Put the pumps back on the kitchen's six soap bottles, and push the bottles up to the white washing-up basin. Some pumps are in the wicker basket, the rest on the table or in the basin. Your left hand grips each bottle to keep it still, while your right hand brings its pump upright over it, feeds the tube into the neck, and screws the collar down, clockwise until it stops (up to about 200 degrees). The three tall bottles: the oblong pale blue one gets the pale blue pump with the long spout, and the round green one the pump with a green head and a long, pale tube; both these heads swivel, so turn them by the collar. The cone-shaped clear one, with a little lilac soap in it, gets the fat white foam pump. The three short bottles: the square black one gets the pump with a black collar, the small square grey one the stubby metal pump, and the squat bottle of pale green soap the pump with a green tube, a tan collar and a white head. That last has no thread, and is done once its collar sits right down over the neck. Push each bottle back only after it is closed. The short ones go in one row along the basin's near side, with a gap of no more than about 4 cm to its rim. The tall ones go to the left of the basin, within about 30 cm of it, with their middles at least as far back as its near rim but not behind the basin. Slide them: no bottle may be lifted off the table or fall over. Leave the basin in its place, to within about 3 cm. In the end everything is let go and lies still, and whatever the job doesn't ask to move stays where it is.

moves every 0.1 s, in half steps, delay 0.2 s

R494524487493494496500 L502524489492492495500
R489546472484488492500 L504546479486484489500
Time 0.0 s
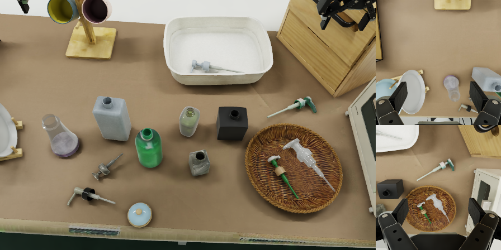C558 R598627395500600502600500499087e598583277 L405625399500600507600500496088e406583278

R485570457475484487500 L506568468477478483500
R482586446470480484500 L507578462472474480500
R485584445472478485500 L505574463474474481500
R487582442471478486471 L507572462474474481500
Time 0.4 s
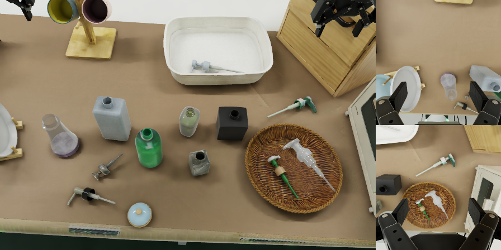C558 R595635392504600494600496504087e597584278 L405633396505600499600495504088e406584279

R492580438470478488471 L508570460471472482500
R494574439470478488473 L511566460473474483500
R494576439470478488490 L510568461470474484500
R492578438468478487500 L511570460470474484500
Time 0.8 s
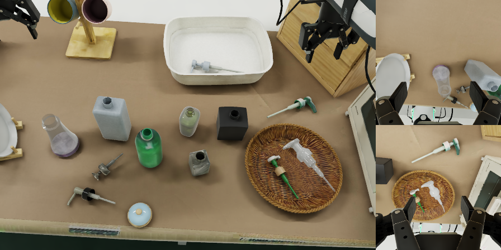C558 R592647385511597480599492514058e596585280 L405644391513598487598490518088e405584282

R492574441470478488500 L510564461472474485500
R492576441469478490500 L510566461469474485500
R494578442467478489500 L510566459468474487500
R496572446469480490500 L509562463470476488500
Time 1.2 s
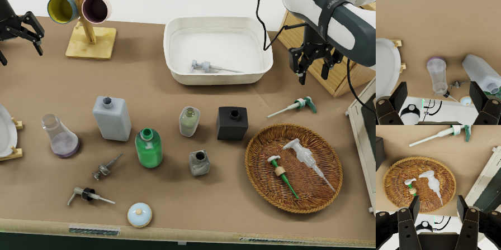C558 R589659378518593468596490524058e594586283 L406655386521594475594487531088e404586285

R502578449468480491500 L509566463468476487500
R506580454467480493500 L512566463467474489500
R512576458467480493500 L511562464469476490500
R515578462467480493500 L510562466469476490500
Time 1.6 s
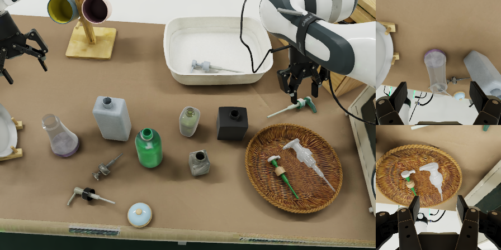C558 R587671371525586456594491534058e592589288 L407666380529589464589489543088e404587289

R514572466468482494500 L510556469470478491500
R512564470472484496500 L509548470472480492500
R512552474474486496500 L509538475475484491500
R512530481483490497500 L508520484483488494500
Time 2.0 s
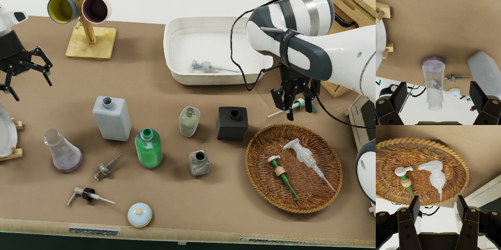C558 R588683367530578445591495542058e591593294 L408677376535582454584494554088e403590294

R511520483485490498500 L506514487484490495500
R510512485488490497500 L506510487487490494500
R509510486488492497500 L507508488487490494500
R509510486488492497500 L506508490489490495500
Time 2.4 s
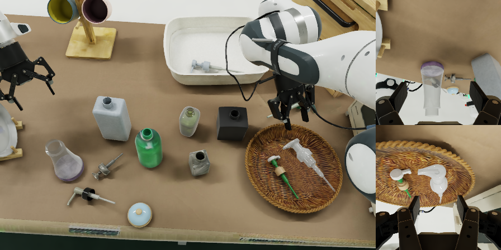C558 R589690365533574441589497545058e590596298 L408682373538577449582497558088e403592298

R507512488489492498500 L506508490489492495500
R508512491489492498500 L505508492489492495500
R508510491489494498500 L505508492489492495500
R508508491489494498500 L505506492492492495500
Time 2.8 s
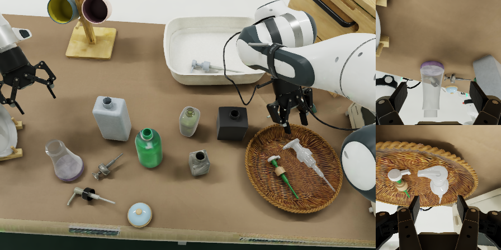C558 R589693364534571439588499547058e589598300 L408684372540575447580499560088e402593299

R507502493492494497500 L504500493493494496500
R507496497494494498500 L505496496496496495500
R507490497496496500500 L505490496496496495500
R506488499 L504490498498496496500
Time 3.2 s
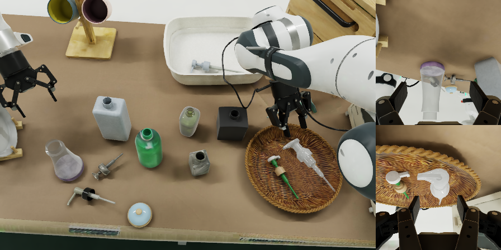C558 R589695363535569437588500548058e589599301 L408687371541573446579501561088e402594301

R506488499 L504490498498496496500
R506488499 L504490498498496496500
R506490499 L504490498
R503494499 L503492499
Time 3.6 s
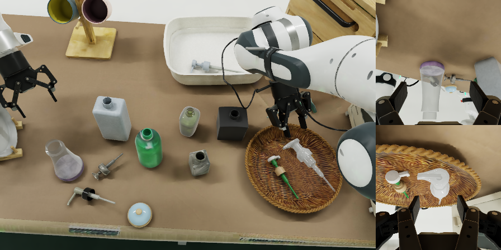C558 R590694362535569437587500549058e589599301 L409686371542573446579501562088e402594301

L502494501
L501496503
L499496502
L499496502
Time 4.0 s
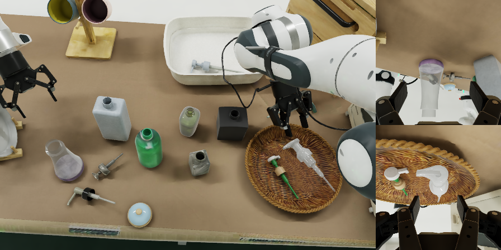C558 R590693362536568437587500550058e589599301 L409686371543572445578500563088e402594301

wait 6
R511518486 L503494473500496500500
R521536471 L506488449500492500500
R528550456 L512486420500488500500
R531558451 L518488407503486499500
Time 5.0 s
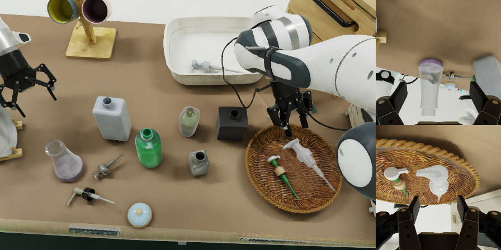C558 R591694362536568436587501549058e589599301 L409685370544572446577501563088e402592298

R528552452 L521492407504486500500
R520534461 L520500430506488502500
R518522464507498500500 L523512441506490502500
R515514469507498500500 L523520453506490502500
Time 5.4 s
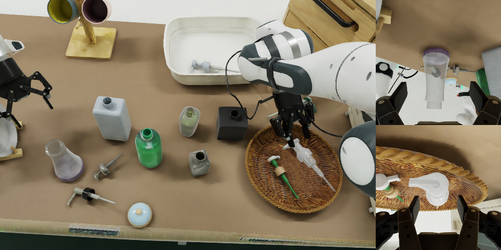C558 R594703357536566434587502549058e590599301 L410681359547570447574501568088e402588290

R515512469507500500500 L524526458504492500500
R514512471507500500500 L524526466504492500500
R513512475509500501500 L523522472504494500500
R512512477509500501500 L519518481506496502500
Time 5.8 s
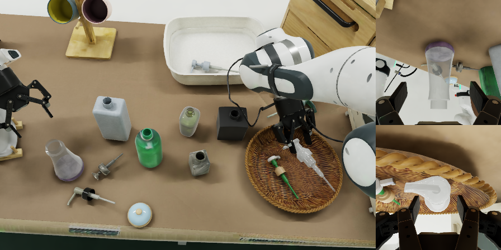C558 R596705354537565434587502550058e591598300 L412683353549570449571501570088e401585283

R512512477509500501500 L515514488505498503500
R512512474509500501500 L511510493505498503500
R511510479507502500500 L510510495
R510506480507502500500 L509510496
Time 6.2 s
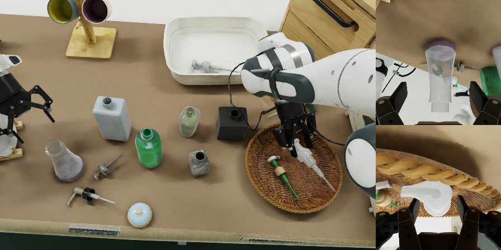C558 R597707352537566434586502550058e591597300 L413684351550570449570501571088e401584281

R509506482510502499500 L509512496
R507504485510502499500 L508510495
R507502485510502499500 L505506496
R506500487508502498460
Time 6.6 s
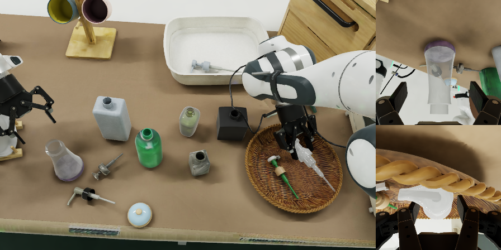C558 R597708351537566434586502550058e592597299 L414685351549572451570501571088e402584280

R506498490508502498460
R506500490508502498460
R505500489508502498460
R505500489507502500460
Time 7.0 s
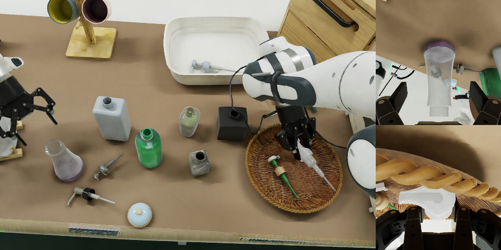C558 R597708351537566435586502551040e592596299 L414685351549572451570500572088e402584279

R505498489506502499460
R504498490
R500500496
hold
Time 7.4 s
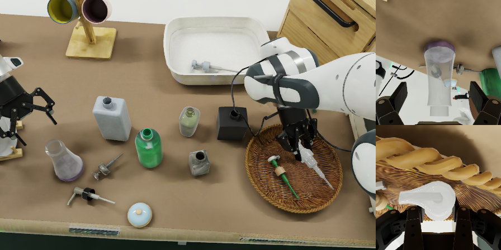C558 R598708349537568437587500550040e592595297 L414685351549572451570500572088e402584279

R498502503
R498502503
R498502503
R498502503
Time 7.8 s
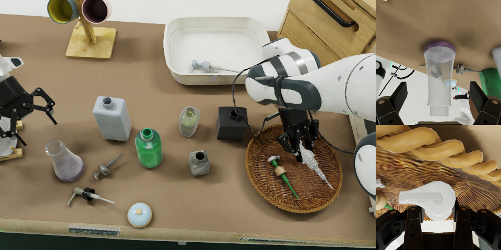C558 R598708349537568437587499550040e592594296 L414685351549572451570500572088e402584279

R498502503
R498502503
R498502503
R498502503
R498502503
R498502503
R498502503
R498502503
R498502503
R498500503
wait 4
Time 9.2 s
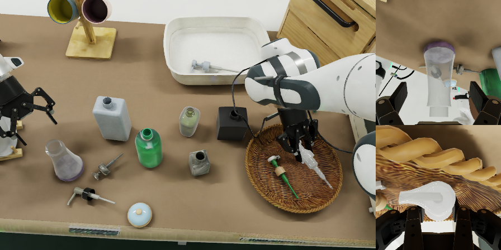C558 R598708349537568437587499550040e592594296 L414685351549572451570500572088e402584279

hold
R495478504 L509512489
R491456511 L520526480
R483430515499500502490 L533544466
R477412518500500504490 L541560457
R478424512 L536552461
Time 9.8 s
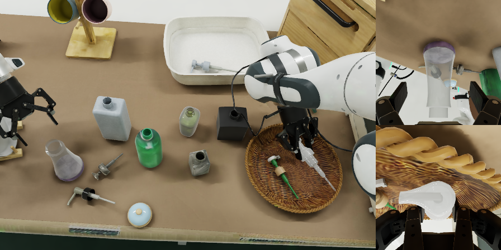C558 R597705351537568437587499550040e592594296 L416687350550572451570501572088e402584280

R461426502499496513490 L536550459
R445430494499494521490 L535546460
R438436489499494523490 L532542461
R429436486500492526490 L532538461
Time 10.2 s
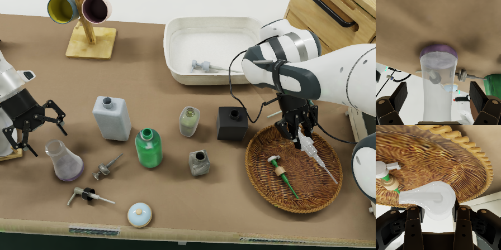C558 R592695354535570437587501550040e591593294 L421695346550571450570502572088e403584280

R424438482501492529490 L528532463506500499500
R418438479501490532490 L528530463506500499500
R439450480500492526490 L519520470507502500500
R440450479500492526490 L518516471507502500500
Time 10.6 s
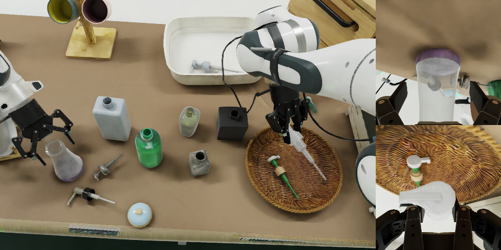C558 R581688354527574439585512552040e590591291 L424700343550570449569502572088e404584280

R436450478502492527490 L516512475507502500500
R426446479502490530490 L516512475507502500500
R443452481502492523490 L514510478507502500500
R439450480504490524490 L513508480507502500500
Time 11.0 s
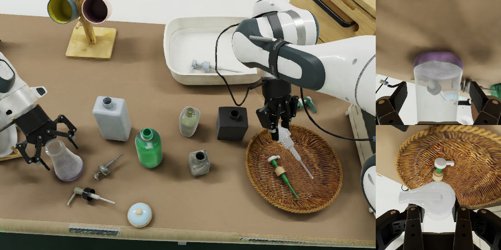C558 R570683353519578440581522554040e590589288 L426703341550570449569502572088e404584279

R435450480505490527490 L509504482507502500500
R426446479505490529490 L508502484507502500500
R443454481504492524490 L508500484507502500500
R440454483507490523490 L507500485506500499500
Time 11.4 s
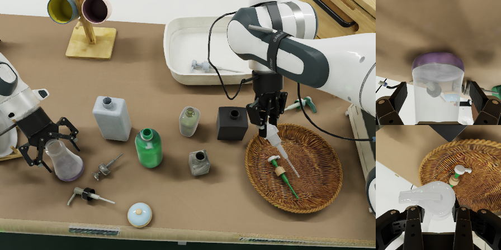C558 R560677352512581443576530557040e589588285 L427704340550571450570502572088e404583279

R435454483507490526490 L507500485
R424452482510488530490 L502498489
R442462487508490524490 L500498493
R436466488511490524490 L498498499503500499460
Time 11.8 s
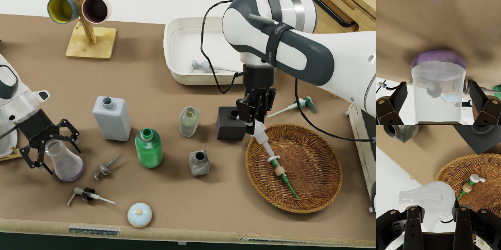C558 R549670350504583445570537561040e589586282 L428704338550572451570501572088e404583277

R429470488512490526490 L498500503500500500460
R418468488512490529490 L498500503500500500460
R438474489512492522490 L496502502498500499460
R435476490512492522490 L496502502498500499460
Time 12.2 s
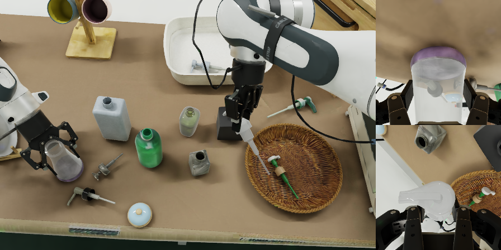C558 R538666349496585448563543565040e588585279 L428704338550572452570500572070e404582275

R428476490513490525490 L496502502498500499460
R416474487515488528490 L498502503498502499460
R436480488512490522490 L498502503
R434478489515490521490
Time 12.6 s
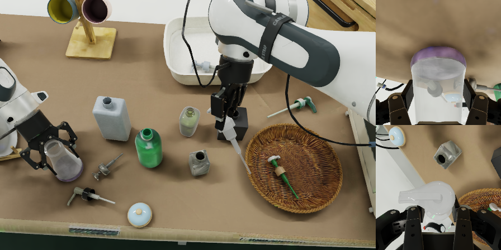C558 R527662349488586451556546569040e587584277 L428704338550572452569499572069e404582275

R429476488516490524490
R418474488518490528490
R436480488515492521490
R436480485515492521490 L498502503
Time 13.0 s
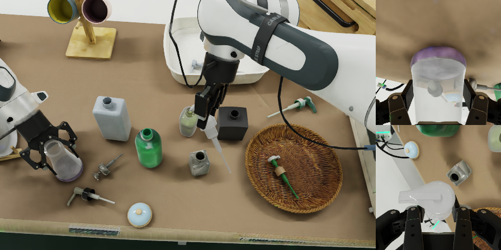C558 R515659348481587455548548573040e586584275 L428703338550572452570499572069e404583275

R430480487517492522490 L498504503
R420478485519490526490 L499504502
R440484486516492520490 L499504502
R439482485516490520490 L499504502
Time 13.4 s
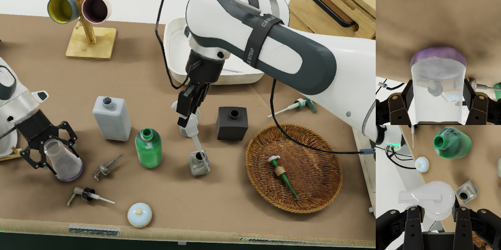C558 R503656347473588460540548578040e585584274 L428703338550571451570499571069e404583276

R434482484518490521490 L499504502
R421478486520490524490 L500504500
R440482486516492520490 L498504499
R439482485518492521490 L498504499
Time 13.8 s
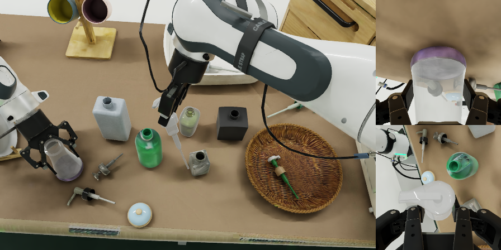C558 R492653346466587464532546583040e584583273 L428703338550571451570500571069e404583277

R435480487519492522490 L498504499
R423478487523490524490 L498504499
R442484487517492518490 L498504499
R439484485520492517490 L498504499
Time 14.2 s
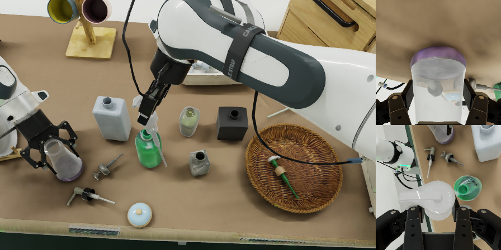C558 R480649345458586469525543587040e583583272 L428703338550571451570500571069e404583277

R434482489520492520490 L498504499
R422478489524490522490
R441484489520492517490
R436484488520492517490
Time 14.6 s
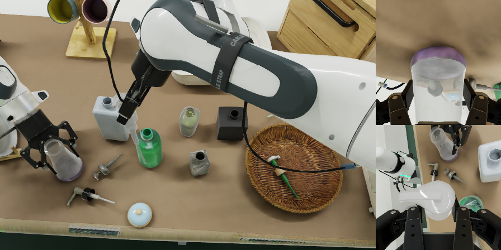C558 R469646344452584475518537591040e581583271 L428703338550571451570500571069e404583277

R429484493520492520490
R417480493522490521490
R435488494518492516490
R429486496520490517490
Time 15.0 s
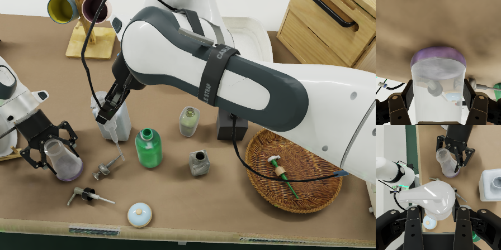C558 R459643342446582481513530594040e580583270 L428703338550571451570500571069e404583277

R423482499522490518490
R410476500525490520490
R427482499520492517490
R425484500521490516490
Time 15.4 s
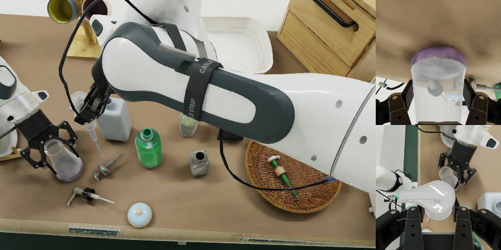C558 R448640341440579487508523597040e578584270 L428703338550571451570500571069e404583277

R425488502524490515490
R424488504525492516490
R430490503524492515490
R453494503518492509490
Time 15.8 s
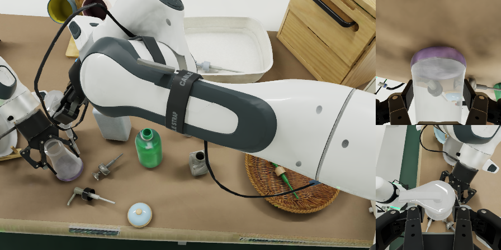C558 R437638339434575491504515599040e575586272 L428703338550571451570500571069e404583277

R461498506516494508490
R466498509517494506490
R467500507517494506490
R469502504516494505490
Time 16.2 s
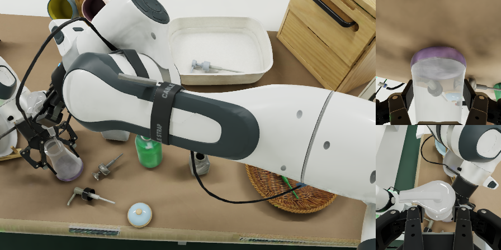C558 R430637339431572494502510599040e572587274 L428703338550571451570500571069e404583277

R472502503513496506490
R475502506513496506490
R475500506514496504490
R476500504514494504490
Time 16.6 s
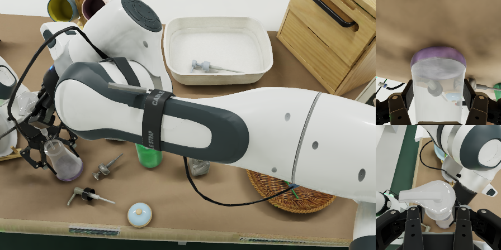C558 R426638339429570496501506600040e570588275 L428703338550571451570500571069e404583277

R481498504512496503490
R488498504510496504490
R492498505508496503490
R496498507509496501490
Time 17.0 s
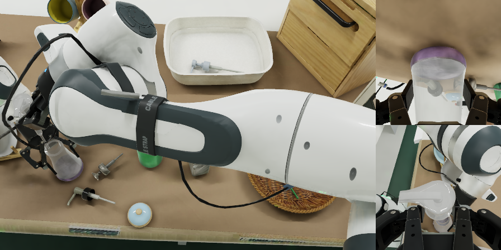C558 R424638338428570497500504600040e569589275 L428703338550571451570500571069e404583277

R497498505509496501490
R497498505509496501490
R498498503506498502490
hold
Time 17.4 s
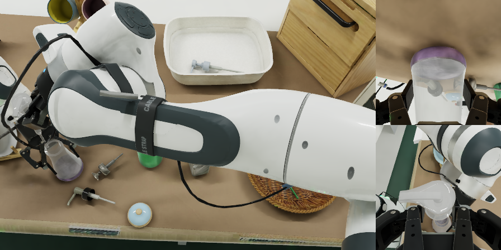C558 R423638339428570498499502600040e569589276 L428703338550571451570500571069e404583277

hold
R503500502
R503502502
hold
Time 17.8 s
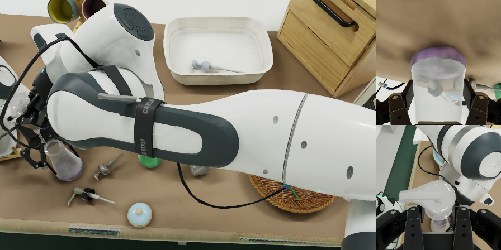C558 R423637339428569499499500600040e569589276 L428703338550571451570500571069e404583277

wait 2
R501502498499500497490 L498502499
R503502499502500494490 L498500499
R502504501501500491490
R500504500499500487490
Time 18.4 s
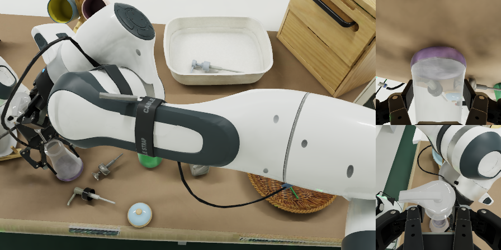C558 R423638340428570499498499600040e569589276 L428703338550571451570500571069e404583277

R499508497496500488490
R497510498496500488490
R497518498495502490490
R497526498495502492490
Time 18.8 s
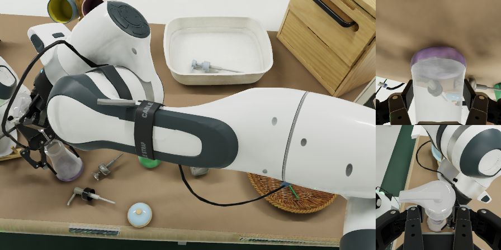C558 R423639340431573500497497600040e569590277 L428703338550571451570500571069e404583277

R498532499494502494490
R498536499496502495490
R500540500496502495490
R501540498
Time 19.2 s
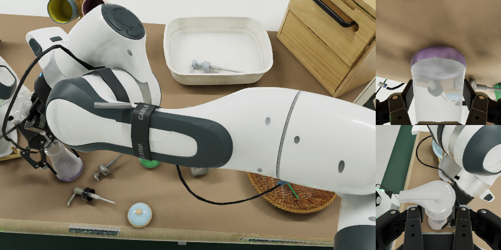C558 R423643340433574499497499600040e567591278 L428703338550571451570500571069e404583277

R501550498
R503558499
R504564498
R504562498
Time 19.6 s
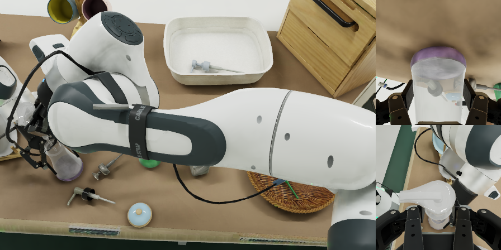C558 R422649340434575498497500600040e566592280 L428703338550571451570500571069e404583277

R503554495
R503542495
R503526492
R503520492
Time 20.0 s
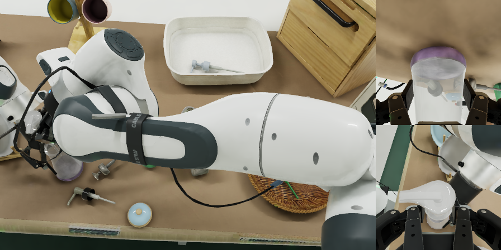C558 R423658341434575498497500600040e566593281 L428703338550571451570500571069e404583277

R503518492
R501520491
R501522491
R501524491
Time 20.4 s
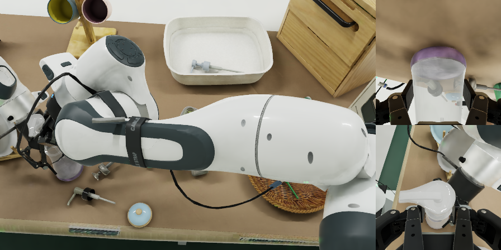C558 R423660341434575499497499600040e565594282 L428703338550571451570500571069e404583277

R501522491
R501516491
R501510491
R501504491
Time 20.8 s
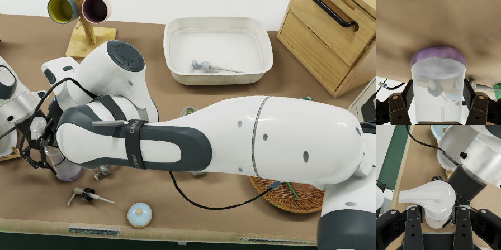C558 R423663341435576499497499600040e565594282 L428703338550571451570500571069e404583277

R501502491
R501502491
R502502494
R504500498
